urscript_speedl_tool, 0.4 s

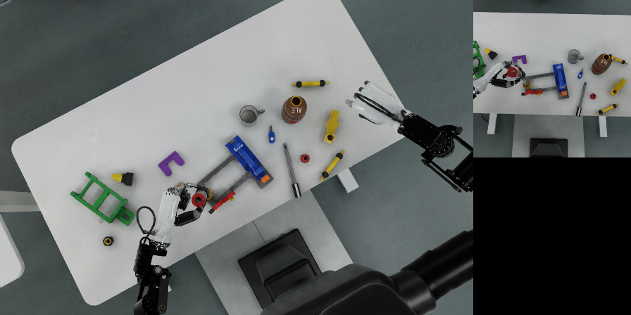R 323 1141 253, -34 93 -15, -73 -17 66, 27, tips -67 133 179, -67 175 195, -65 125 143, -84 131 131, -103 137 120. L -95 1206 29, 92 1 39, -38 -22 90, 35, tips 38 109 195, 41 177 210, 45 124 155, 66 127 146, 87 134 139. Camera 1395, 0 99 11, 100 0 0

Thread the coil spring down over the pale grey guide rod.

speedl(in_tool([0.000, 0.000, 0.000, 0.00, 0.00, 0.00]), a=5) # right
rq_move(172) # right
set_thumb([0.000, 0.000, 0.000]) # right
set_index([0.000, 0.000, 0.000]) # right
set_middle([0.000, 0.000, 0.000]) # right
set_ring([0.000, 0.000, 0.000]) # right
set_little([0.000, 0.000, 0.000]) # right
speedl(in_tool([0.017, 0.003, 0.002, 0.05, 0.24, -0.30]), a=5) # left
rq_move(255) # left
set_thumb([0.000, 0.000, 0.000]) # left
set_index([0.000, 0.000, 0.000]) # left
set_middle([0.000, 0.000, 0.000]) # left
set_ring([0.000, 0.000, 0.000]) # left
set_little([0.000, 0.000, 0.000]) # left
